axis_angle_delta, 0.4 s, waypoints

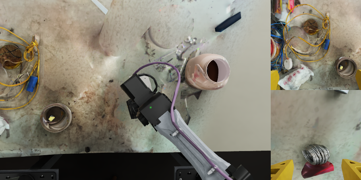R 266 -88 43, 1 1 -100, 28 -96 0, 56. L 282 347 308, 48 -2 -88, -3 -100 1, 93. Camera 299 6 860, 2 -8 -100, 0 -100 8

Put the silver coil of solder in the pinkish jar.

right position: 0.1 0.2 -3.0; rotation: -0.28 0.51 0.82 2.1; gripper: 5.7
left position: 0.0 0.0 0.0
